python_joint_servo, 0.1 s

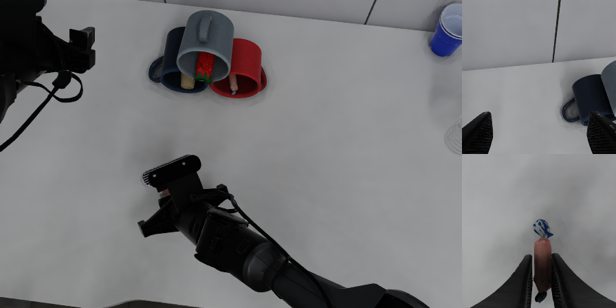R joints 52 124 -75 -27 10 50, 295 117 58, 39 47 -79, 58 -80 -18, 13. L joints -7 89 -70 0 24 0, 456 269 274, 77 -7 -64, -10 -100 -1, 70. Camera 105 -9 874, 32 4 -95, 13 -99 0
right.servo_j([0.915, 2.169, -1.308, -0.477, 0.182, 0.865])
right.gripper.move(0.013)
left.servo_j([-0.113, 1.560, -1.223, 0.007, 0.415, 0.007])
left.gripper.move(0.070)

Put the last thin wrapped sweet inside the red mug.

right.servo_j([0.820, 2.170, -1.232, -0.314, -0.013, 0.717])
right.gripper.move(0.000)
